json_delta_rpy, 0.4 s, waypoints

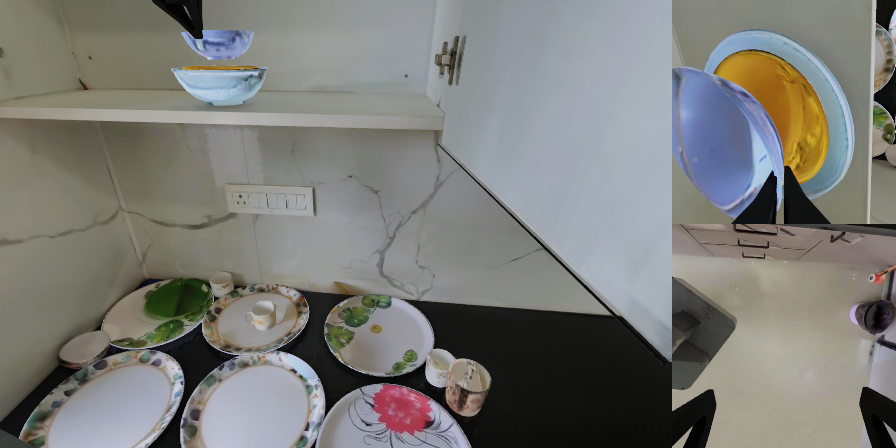R 347 -240 487, 27 -1 -96, 62 -77 18, 89. L 381 680 743, 46 23 -86, -76 -39 -51, 4. Base. Head 45 28. Camera 94 77 715, 63 62 -46, 70 -71 0

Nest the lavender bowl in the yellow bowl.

{"right": {"position": {"x": 0.0, "y": 0.0, "z": -0.1}}, "left": {"position": {"x": -0.4, "y": 2.9, "z": -20.2}, "rotation": {"roll": 1.7, "pitch": 0.1, "yaw": -0.1}, "grip": 0.00}}
